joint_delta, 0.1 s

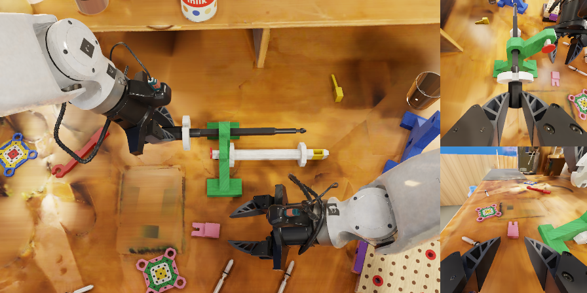R joints 13 -61 -77 -118 67 -34 -11, 263 -3 38, 10 85 -52, 99 -12 0, 45. L joints -39 -62 72 -96 -81 -4 -39, 424 119 131, 1 -49 -87, -100 0 -1, 24. Camera 94 39 784, 42 -1 -91, -4 -100 0

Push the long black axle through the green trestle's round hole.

R500500500500500500500501 L507481482496484514512476
